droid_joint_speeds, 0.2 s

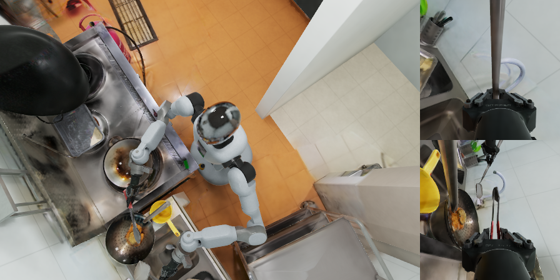R joints -48 65 2 103 -42 5 -27, 605 3 444, 72 68 -14, 27 -8 96, 25. L joints 46 -31 0 -100 -105 -22 -44, 677 450 445, 90 33 -28, 43 -58 69, 14. Camera 146 160 1754, -11 -16 -98, -82 57 0

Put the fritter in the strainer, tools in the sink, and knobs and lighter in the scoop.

[-0.20, 0.13, 0.29, -0.21, 0.92, 0.54, 0.19, 1.00, 0.29, -0.25, -0.18, 0.54, -0.28, -0.25, 0.65, 1.00]
